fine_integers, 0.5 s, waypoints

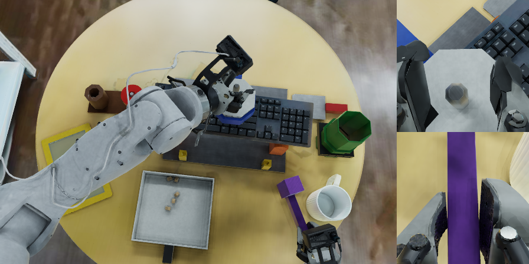R 284 -245 59, 75 34 -57, 41 -91 0, 22. L 555 -22 278, 63 -58 -51, -68 -74 -1, 38. Camera 221 22 918, 31 5 -95, 16 -99 0
28391,-24462,5924,-25689,-5580,-13392,2156,55523,-2162,27767,22930,-9024,13039,3836

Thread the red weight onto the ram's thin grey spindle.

28383,-24482,5895,-25677,-5569,-13406,0,55736,2680,32803,23481,-8521,13034,7482
